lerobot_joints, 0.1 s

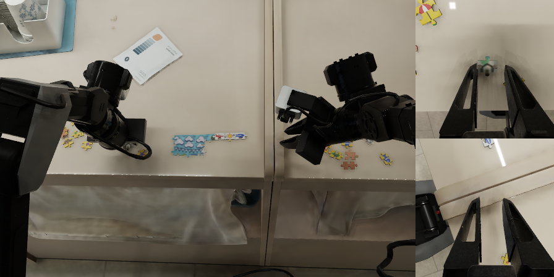R joints 23 141 -82 7 29 -43, 420 -59 55, 20 61 -77, 95 -31 0, 19. L joints -11 140 -79 18 0 -12, 420 249 20, 21 -1 -98, 1 -100 1, 24. Camera 18 -7 862, 44 11 -89, 7 -99 -8
{"right_j1.pos": 23.0, "right_j2.pos": 140.6, "right_j3.pos": -82.2, "right_j4.pos": 6.9, "right_j5.pos": 29.2, "right_j6.pos": -42.7, "right_grip.pos": 20, "left_j1.pos": -11.3, "left_j2.pos": 140.4, "left_j3.pos": -79.0, "left_j4.pos": 18.4, "left_j5.pos": -0.1, "left_j6.pos": -12.0, "left_grip.pos": 26}

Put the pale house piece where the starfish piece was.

{"right_j1.pos": 23.0, "right_j2.pos": 140.6, "right_j3.pos": -82.2, "right_j4.pos": 6.9, "right_j5.pos": 29.2, "right_j6.pos": -42.7, "right_grip.pos": 22, "left_j1.pos": -10.9, "left_j2.pos": 140.5, "left_j3.pos": -77.8, "left_j4.pos": 17.2, "left_j5.pos": 0.1, "left_j6.pos": -12.6, "left_grip.pos": 25}
